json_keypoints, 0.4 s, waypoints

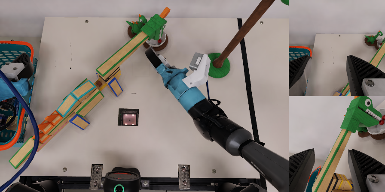R 391 -48 166, 82 53 -20, 9 -47 -88, 49. L 296 256 321, 82 0 -57, 0 -100 0, 53. Camera 117 -22 690, 28 1 -96, 1 -100 0
{"right": {"points": [291.8, -111.3, 190.7, 387.5, -31.2, 196.7, 393.6, -64.0, 136.0]}, "left": {"points": [198.1, 256.1, 390.3, 296.3, 219.8, 321.4, 296.3, 292.5, 321.3]}}

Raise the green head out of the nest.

{"right": {"points": [312.0, -97.4, 169.1, 410.8, -21.5, 179.6, 407.5, -40.0, 112.4]}, "left": {"points": [197.0, 257.6, 390.4, 295.4, 221.3, 321.5, 295.0, 294.9, 321.4]}}
